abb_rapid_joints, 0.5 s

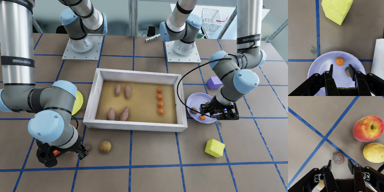R joints 92 -52 83 -124 -91 52, 704 -220 50, 0 0 -100, -76 -65 0, 51. L joints -73 -109 -115 -46 90 15, 543 403 66, 0 0 -100, 1 -100 0, 46. Camera 813 20 708, -50 6 -86, 2 100 6
T_ROB_R: MoveAbsJ [92.0,-51.9,83.0,-124.2,-91.3,51.8], vmax, fine, tool0;
T_ROB_R: g_MoveTo 50.6;
T_ROB_L: MoveAbsJ [-72.7,-109.1,-114.5,-45.7,90.2,15.0], vmax, fine, tool0;
T_ROB_L: g_MoveTo 45.9;

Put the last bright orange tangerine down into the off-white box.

T_ROB_R: MoveAbsJ [92.0,-51.9,83.1,-124.3,-91.3,51.8], vmax, fine, tool0;
T_ROB_R: g_MoveTo 50.5;
T_ROB_L: MoveAbsJ [-72.7,-113.3,-115.9,-40.1,90.2,15.0], vmax, fine, tool0;
T_ROB_L: g_MoveTo 45.7;
